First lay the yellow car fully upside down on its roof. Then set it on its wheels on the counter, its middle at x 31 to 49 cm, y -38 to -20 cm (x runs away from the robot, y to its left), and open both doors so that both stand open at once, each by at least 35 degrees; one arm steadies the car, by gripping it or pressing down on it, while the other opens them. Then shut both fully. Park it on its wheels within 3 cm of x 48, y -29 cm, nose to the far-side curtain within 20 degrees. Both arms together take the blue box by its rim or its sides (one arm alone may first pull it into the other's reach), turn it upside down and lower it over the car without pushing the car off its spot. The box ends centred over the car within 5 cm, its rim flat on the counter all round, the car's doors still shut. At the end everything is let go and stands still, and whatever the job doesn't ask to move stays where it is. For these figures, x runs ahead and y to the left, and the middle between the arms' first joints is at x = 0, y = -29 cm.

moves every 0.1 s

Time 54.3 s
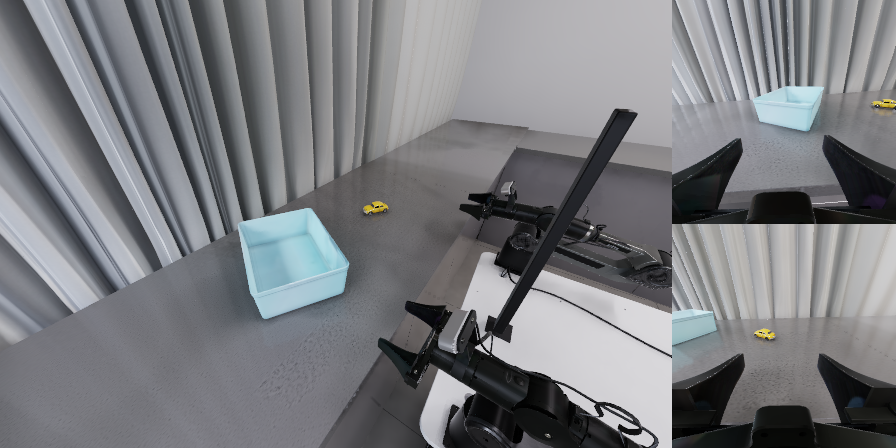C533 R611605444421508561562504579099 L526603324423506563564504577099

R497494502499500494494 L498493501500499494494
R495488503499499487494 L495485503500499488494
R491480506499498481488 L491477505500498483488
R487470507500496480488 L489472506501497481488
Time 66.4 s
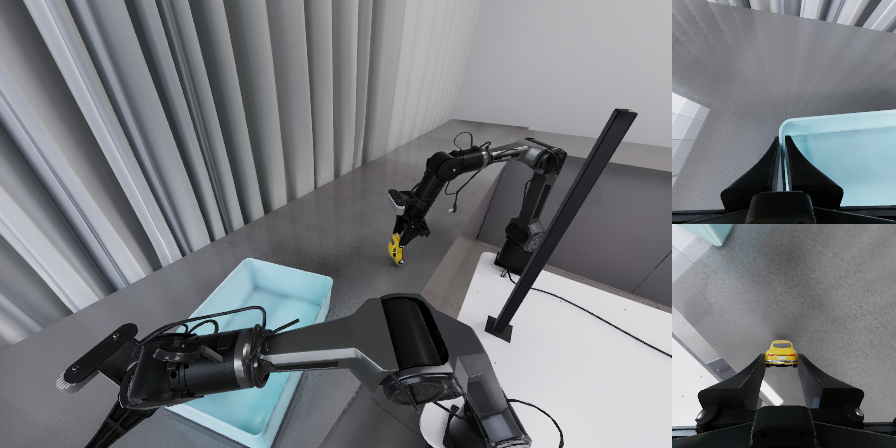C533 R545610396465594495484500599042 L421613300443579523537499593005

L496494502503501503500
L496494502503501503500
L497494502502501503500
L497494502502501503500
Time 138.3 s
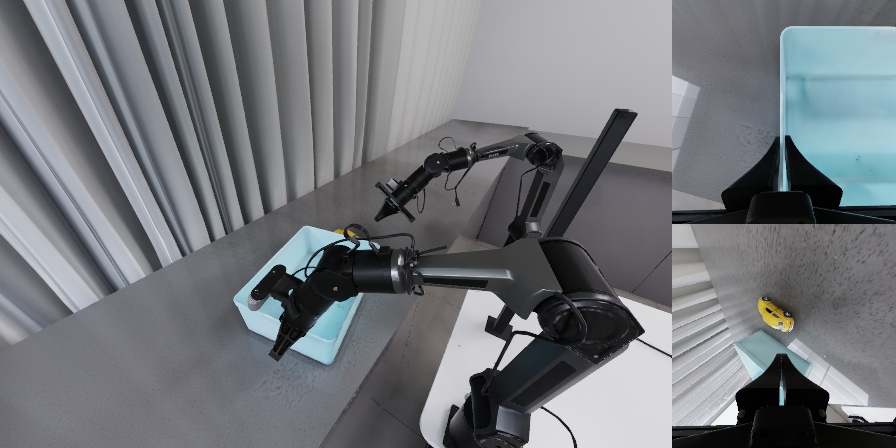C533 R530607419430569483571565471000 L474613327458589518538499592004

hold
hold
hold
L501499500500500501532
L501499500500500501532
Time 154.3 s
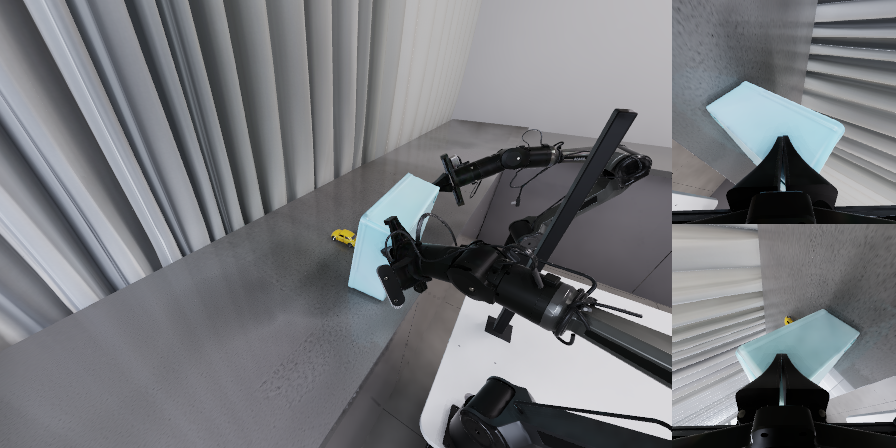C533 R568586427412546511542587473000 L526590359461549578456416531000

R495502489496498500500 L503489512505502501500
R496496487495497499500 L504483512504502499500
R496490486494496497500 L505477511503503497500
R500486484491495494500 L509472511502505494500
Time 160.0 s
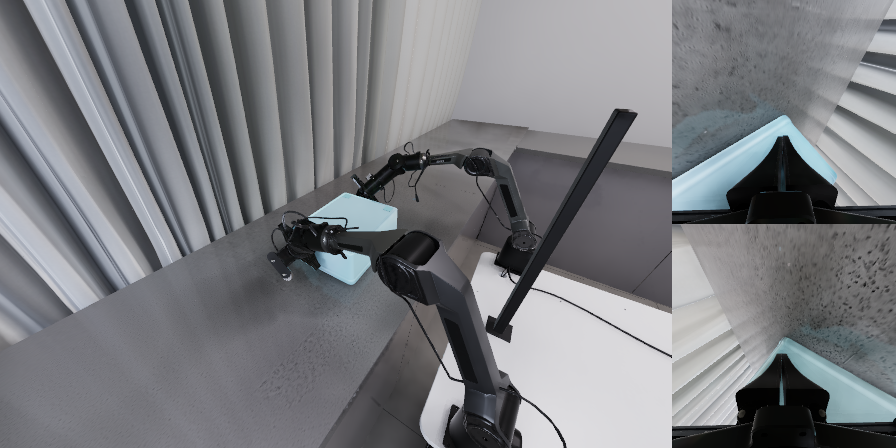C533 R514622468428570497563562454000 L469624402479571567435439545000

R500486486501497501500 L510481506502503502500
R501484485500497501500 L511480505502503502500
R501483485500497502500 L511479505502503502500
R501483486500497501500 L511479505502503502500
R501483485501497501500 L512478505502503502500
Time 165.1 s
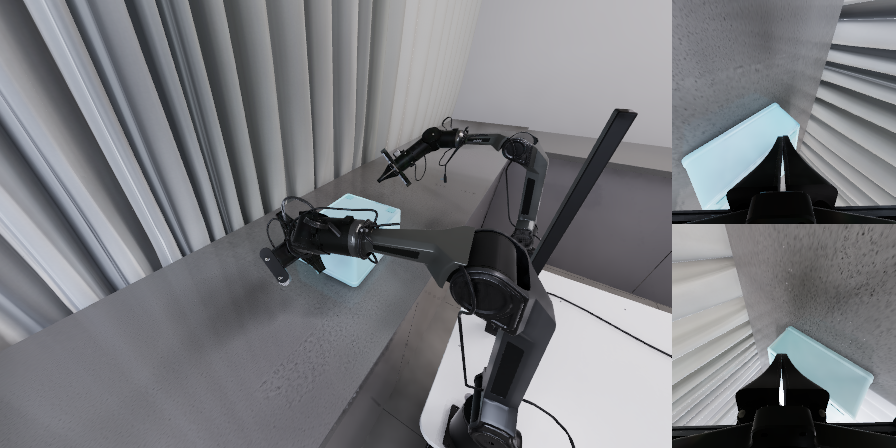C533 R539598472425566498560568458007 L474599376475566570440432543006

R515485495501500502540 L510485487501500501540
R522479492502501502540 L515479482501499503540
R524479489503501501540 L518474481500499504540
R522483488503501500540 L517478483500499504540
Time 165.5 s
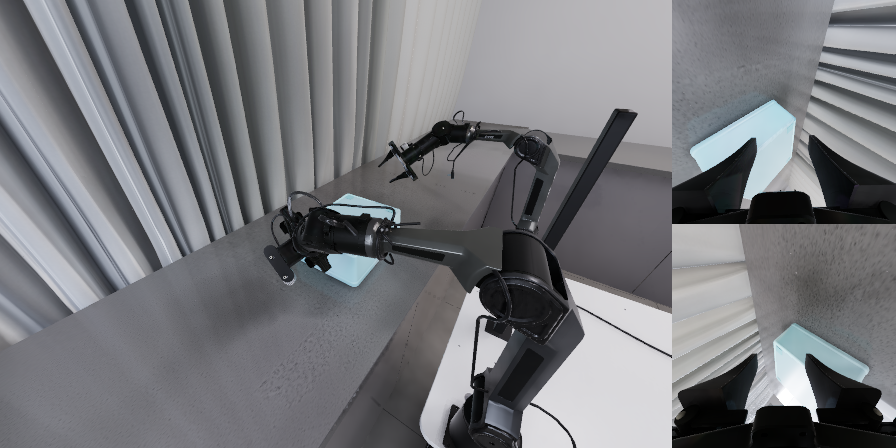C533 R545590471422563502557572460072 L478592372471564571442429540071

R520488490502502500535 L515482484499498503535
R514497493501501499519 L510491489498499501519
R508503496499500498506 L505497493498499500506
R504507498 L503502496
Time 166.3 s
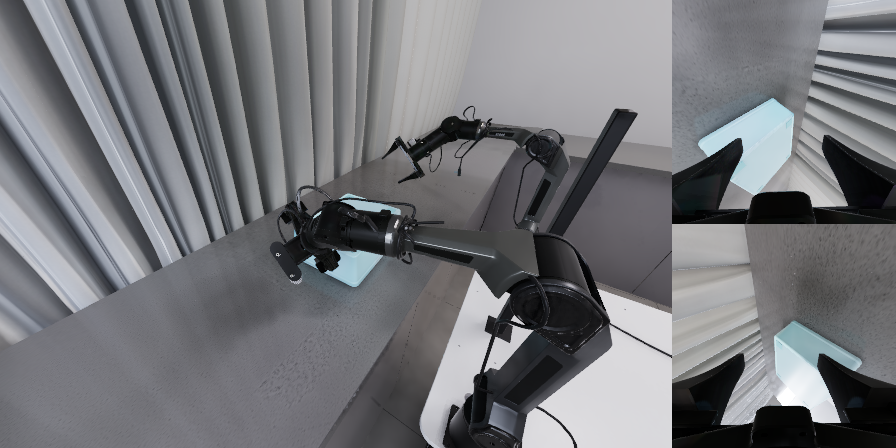C533 R549586469422563504556573461099 L480589368468564570443428540098

R501506499
R501505499
R500503500
hold
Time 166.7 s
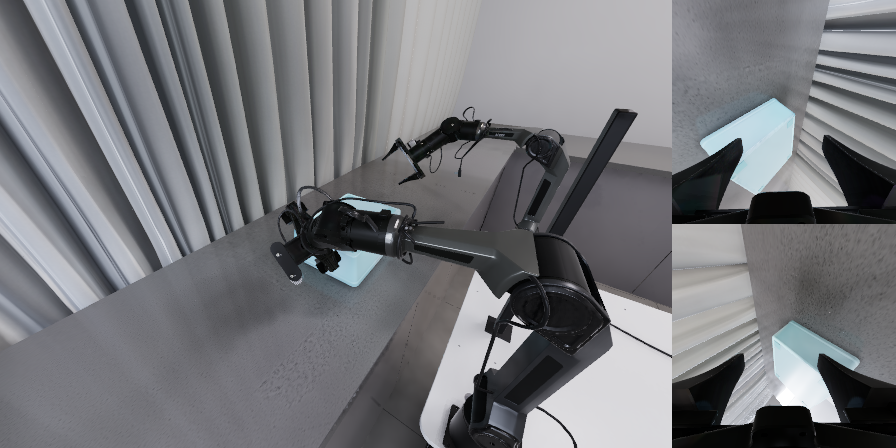C533 R549587468423563504557572460099 L481589368469564570443428541098

hold
hold
hold
hold
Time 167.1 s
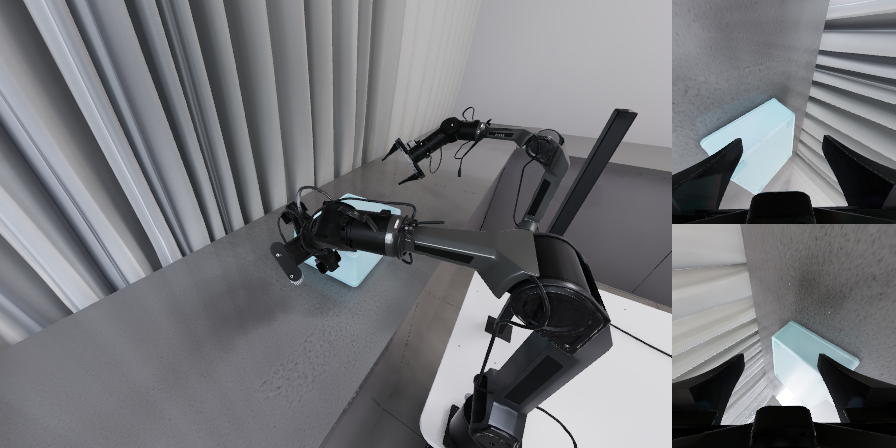C533 R549587468423564504557572460099 L481589368469564570443428540098

hold
hold
hold
hold
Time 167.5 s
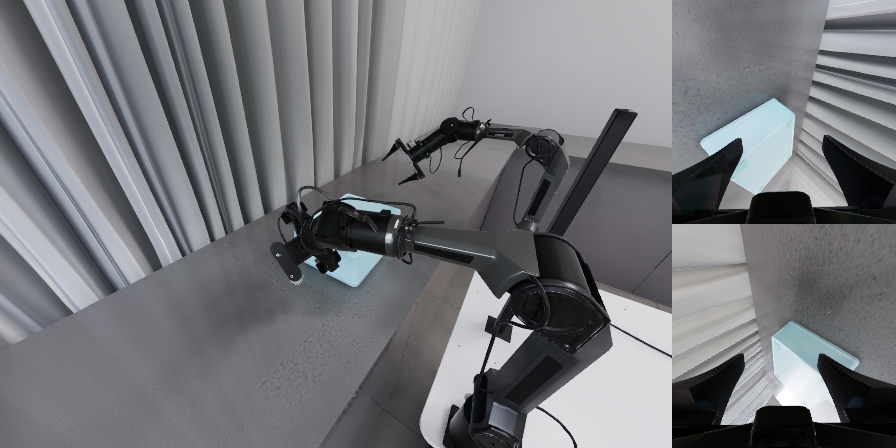C533 R549588468423564504557572460099 L481589368469564570443428540098

hold
hold
hold
hold
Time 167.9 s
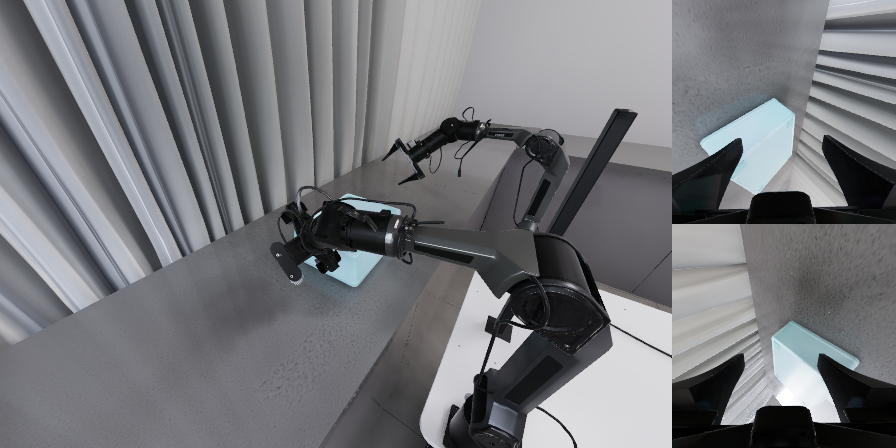C533 R549588468423564504557572460099 L481589368469564570443428540098

done
